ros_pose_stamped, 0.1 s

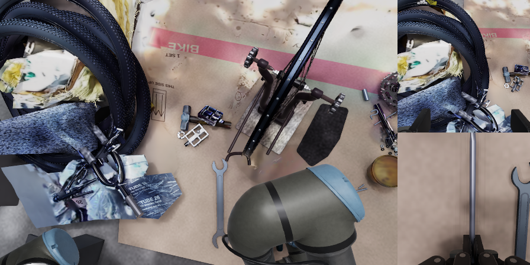R 311 -339 48, 0 1 -100, 25 -97 -1, 6. L 375 434 752, 49 -1 -87, 0 -100 1, 87. Camera 381 -141 1217, 17 17 -97, 26 -96 -12
right_pose: {position: {x: 0.3114, y: -0.3388, z: 0.0479}, orientation: {x: -0.992, y: -0.127, z: 0.000, w: 0.003}}
right_gripper: {position: 0.0059}
left_pose: {position: {x: 0.3750, y: 0.4336, z: 0.7515}, orientation: {x: 0.967, y: 0.000, z: 0.256, w: 0.006}}
left_gripper: {position: 0.0872}

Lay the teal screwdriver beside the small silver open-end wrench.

right_pose: {position: {x: 0.3101, y: -0.3397, z: 0.0475}, orientation: {x: -0.992, y: -0.126, z: -0.002, w: 0.002}}
right_gripper: {position: 0.0001}
